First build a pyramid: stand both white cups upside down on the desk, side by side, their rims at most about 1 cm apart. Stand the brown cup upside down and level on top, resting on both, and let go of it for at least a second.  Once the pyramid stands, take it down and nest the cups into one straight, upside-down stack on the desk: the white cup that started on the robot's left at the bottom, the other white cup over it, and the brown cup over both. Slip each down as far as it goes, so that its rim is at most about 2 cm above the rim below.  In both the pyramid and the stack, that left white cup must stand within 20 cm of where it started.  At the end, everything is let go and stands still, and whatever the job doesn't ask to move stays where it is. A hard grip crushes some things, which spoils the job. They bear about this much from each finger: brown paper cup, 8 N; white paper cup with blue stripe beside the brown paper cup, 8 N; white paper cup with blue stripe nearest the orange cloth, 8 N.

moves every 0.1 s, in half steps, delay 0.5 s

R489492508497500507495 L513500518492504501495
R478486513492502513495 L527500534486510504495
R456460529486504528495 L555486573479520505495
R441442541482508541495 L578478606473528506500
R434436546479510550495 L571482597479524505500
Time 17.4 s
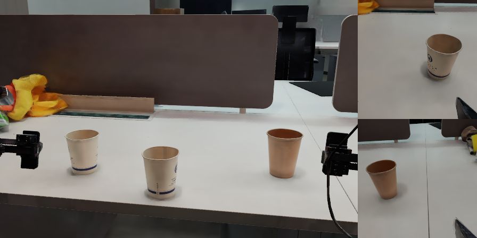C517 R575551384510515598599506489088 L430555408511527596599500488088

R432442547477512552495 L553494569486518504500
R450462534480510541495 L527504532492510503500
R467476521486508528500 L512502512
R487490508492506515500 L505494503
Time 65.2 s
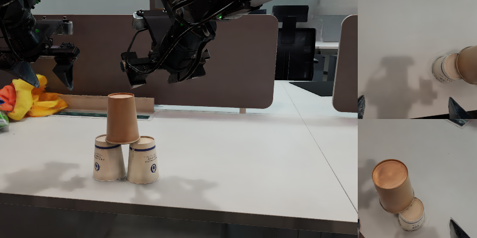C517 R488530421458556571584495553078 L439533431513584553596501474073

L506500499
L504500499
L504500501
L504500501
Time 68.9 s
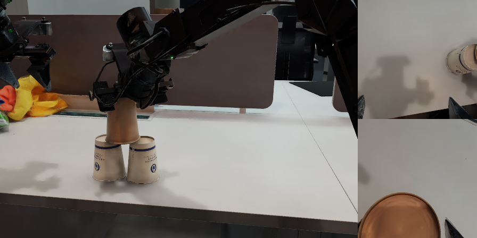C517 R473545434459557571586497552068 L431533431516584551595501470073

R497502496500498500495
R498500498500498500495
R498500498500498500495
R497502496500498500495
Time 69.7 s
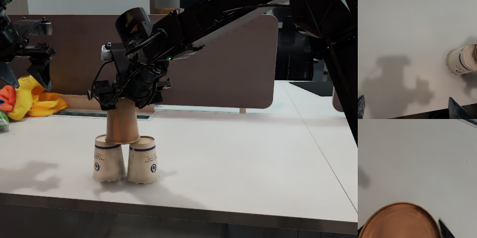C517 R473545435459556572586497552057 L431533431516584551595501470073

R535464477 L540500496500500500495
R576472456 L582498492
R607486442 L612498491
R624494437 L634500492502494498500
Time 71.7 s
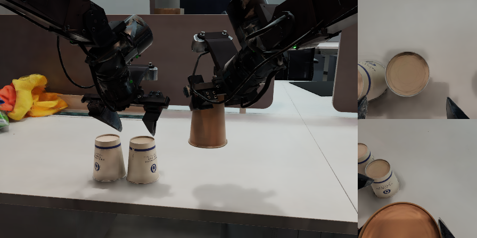C517 R516539413459556572586497552057 L483554426517585550595500468069

R499502496 L494500503
L495500505
L495500505
L494500503
L494500503
L495502505
L494500503
L494500503
L495500505
L495502505
L494502503
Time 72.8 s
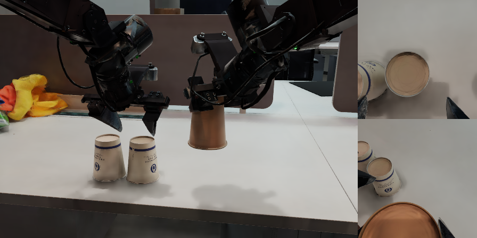C517 R516539412458557571585497553057 L483554426517585550595500468069

L494500503
L494500503
L494500503
L495500505
L495500505
L497508509
L500518512
L506534523504498501495
L509546531502498502495
L507548535
L507546535
L506532527
L505522518
L501508510504498499495
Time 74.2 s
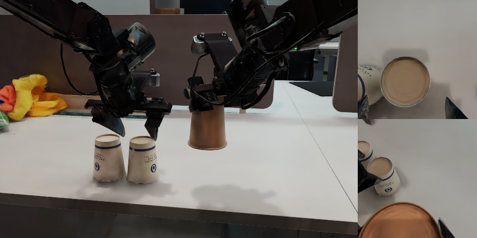C517 R516540412458557571585497553057 L484559428516585550595501468066

L499504504504498499495
L496502503502498500495
L494500503502498502495
L494500503502498502495
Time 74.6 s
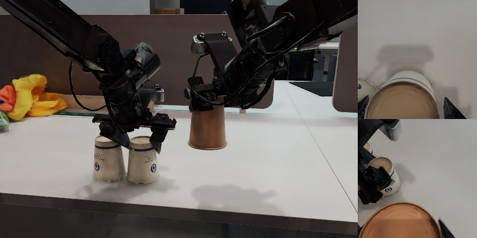C517 R516540412458557571585497553057 L486567434516585550595501469065

L494500503502498502495
L494500503502498502495
L494500503502498502495
L494486503502498502509
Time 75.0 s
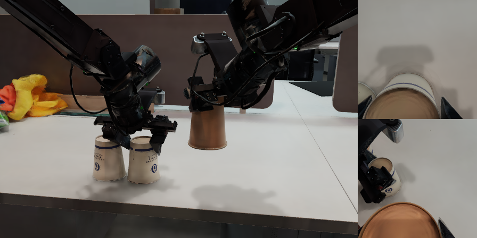C517 R516540412458557571585497553057 L486568434516585550595501469058

L496474503
L498442502
L500416502
L494402499
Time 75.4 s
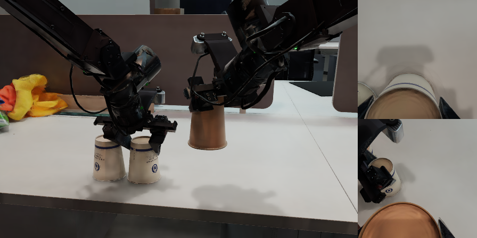C517 R516540412458557571585497553057 L486568434516585550595501469056

L485404496
L459428498
L436448504
L418476508
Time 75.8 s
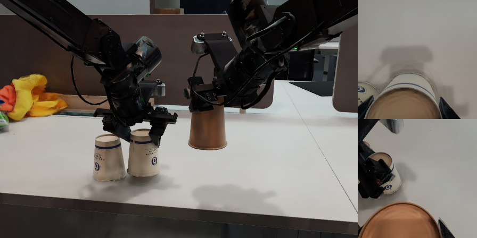C517 R516540412458557571585497553057 L487561435516585551595501469056

L416488508
L438498505
L460500504
L486500500
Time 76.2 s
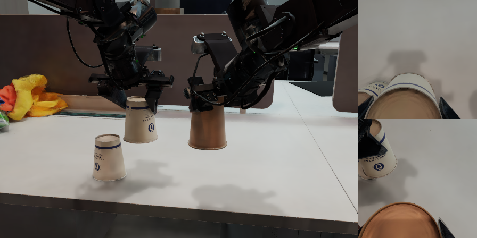C517 R516540412458557571585497553057 L483545435516584552595501470056

L496496501
L502496500
L502496500
L502496500
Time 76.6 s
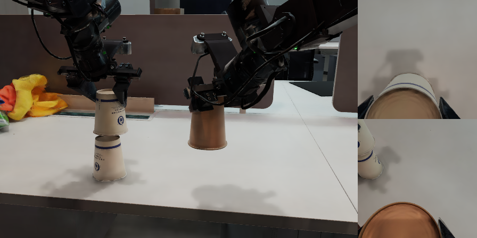C517 R516540412458557571585497553057 L468543437514585551595502470056

L502496500
L502496500
hold
hold
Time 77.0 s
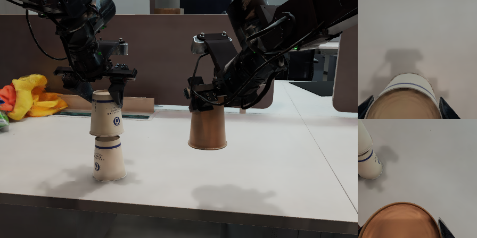C517 R516540412458557571585497553057 L467543437515585551595502470056

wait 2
L500504498
L499510496
L497532496
L498548498
L500564502
L503570506
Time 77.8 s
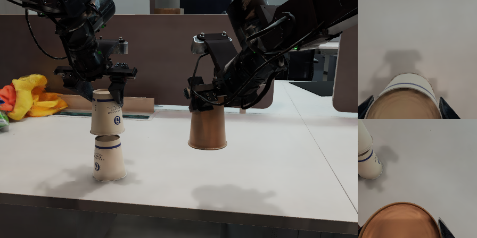C517 R516540412458557571585497553057 L467543437515584551595501470056

L503566506
L503556506
L501536508
L501528506
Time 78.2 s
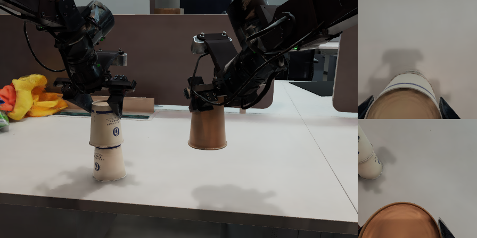C517 R516540412458557571585497553057 L467550436515585551595501469056

L501518504
L500512502
L500508502
L500506502
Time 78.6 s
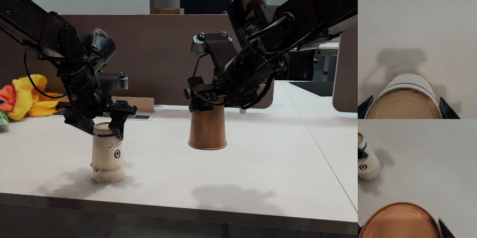C517 R516540412458557571585497553057 L467562436515585551595501469056

L500506500498500500519
L500506500498500500519
L498504500498500500510
L498504500
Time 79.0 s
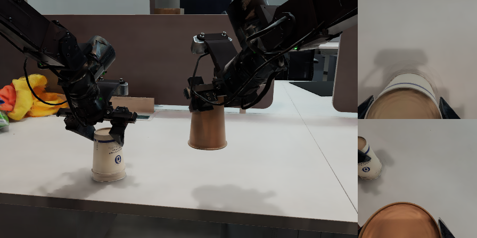C517 R516540412458557571585497553057 L467564437516584552595501469056

L498504500
L500504500
R498498500 L497494492
R496498501 L494482487
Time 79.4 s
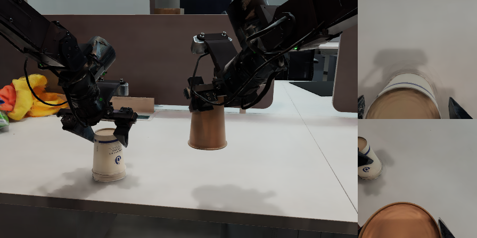C517 R516540412458557571585497553057 L467564437516584552595501469074

R468494515 L472460464508502497500
R440492529 L452444447517506491500
R404494545500500502500 L415448434538516482500
R381494558 L393460431555522476500
R366492565500500502500 L392468439561524477500
R366494565 L407466449563528476500
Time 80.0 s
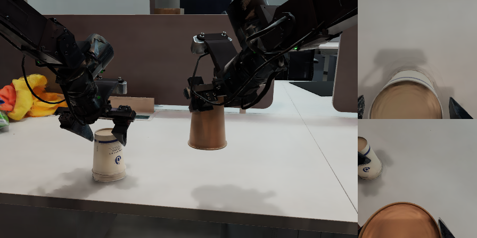C517 R515539413458557571585497553057 L466562435517584552595501469074

R371498560500500500500 L444476464544524485500
R377502557 L478482477527520492500
R411502542 L499490492514514496500
R445504526 L504496497506508499500
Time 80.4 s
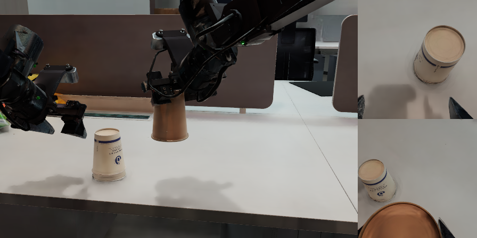C517 R494538422456556570583497555057 L446554421530565570593497463074

R480504513 L506498499
R497504505
hold
hold
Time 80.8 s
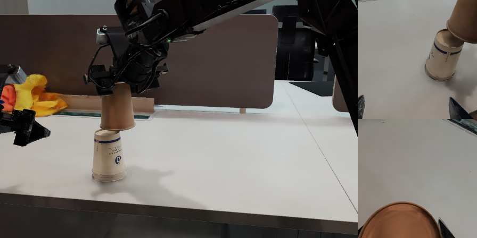C517 R468537434454555570582497557057 L435550414543543580588499453074

hold
hold
hold
hold
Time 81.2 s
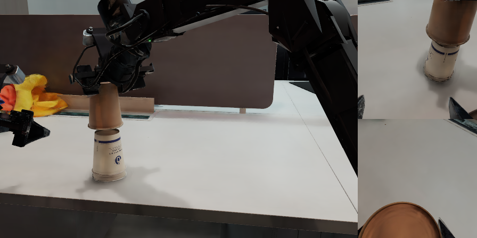C517 R464538436455555570583497556057 L435550414544541580587500451074

hold
hold
R500506500
R500512498
R498536498
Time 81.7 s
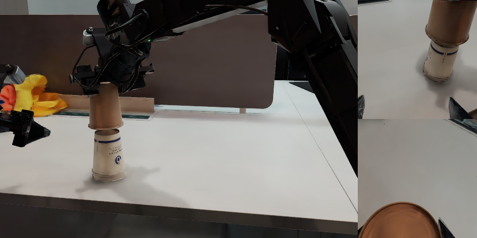C517 R464538436456556570583496555057 L435550414545541579587500451074

R498556500
R498570502
R496578503
R497570505
R497558505
R499534506
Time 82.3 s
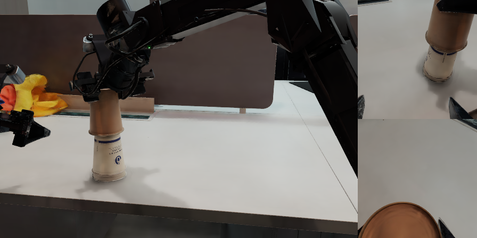C517 R464544436456557570583496555057 L435550414545541579587500451074

R499522504
R499512504
R500508502
R502508502
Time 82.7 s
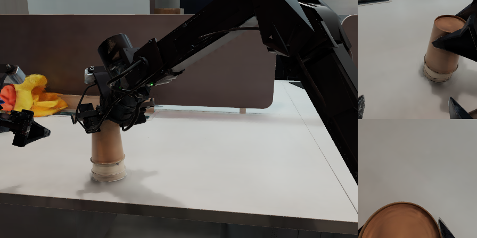C517 R464559436456557570583496555057 L435550414545541579587500451074

R502508500
R502508500498498500519
R504508499498498500519
R502506500498498500510
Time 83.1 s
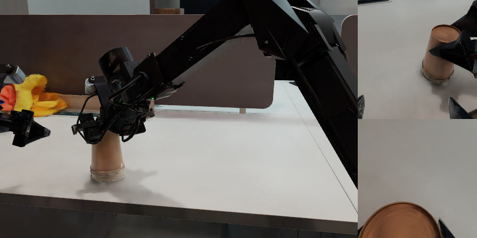C517 R463561436456556570583496555057 L435550414545541579587500451074

R502504500
hold
hold
R507496491
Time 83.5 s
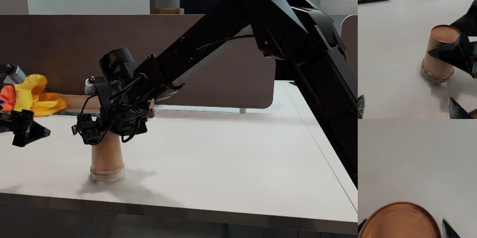C517 R463562436455556570583497555069 L435550414545541579587500451074

R511490482
R534462458
R552434440
R569420431
R582424429
R567450448
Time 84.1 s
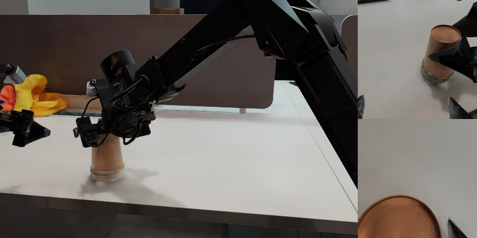C517 R464563435456557569583497556074 L435550414545541579587500451074

R546468467
R522492483
R509500491
R501500496
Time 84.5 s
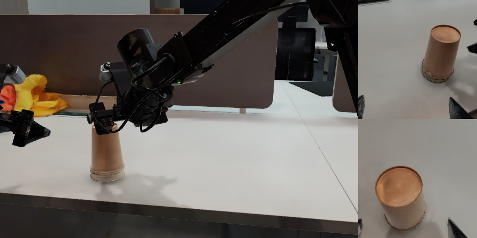C517 R475551424455556569583497556074 L435550414545541579587500451074

R502500498
hold
hold
hold
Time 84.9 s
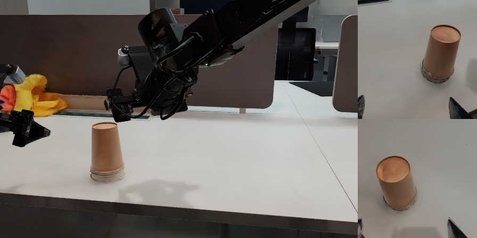C517 R483545418455556570583497555074 L435550414545541579587500451074

hold
hold
hold
hold
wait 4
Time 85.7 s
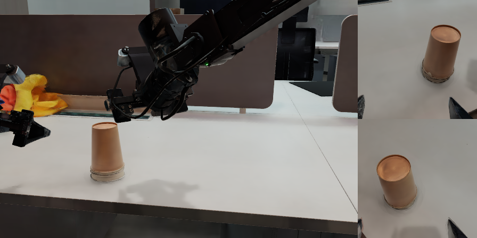C517 R483545418455556570583498556074 L435550414545541579587500451074

hold
hold
hold
hold
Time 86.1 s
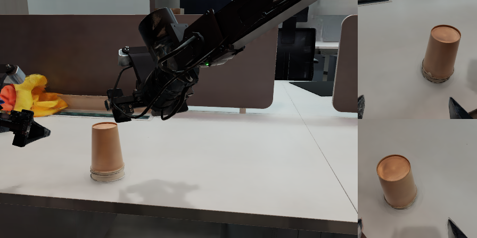C517 R483546418455556570583498556074 L435550414545541579587500451074

hold
hold
hold
hold
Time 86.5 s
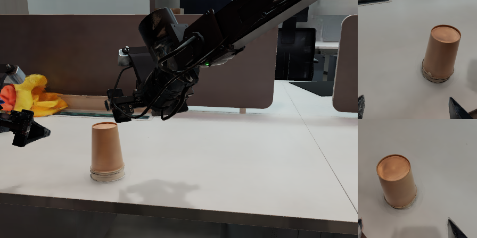C517 R483546418455556570583498556074 L435550414545541579587500451074

done
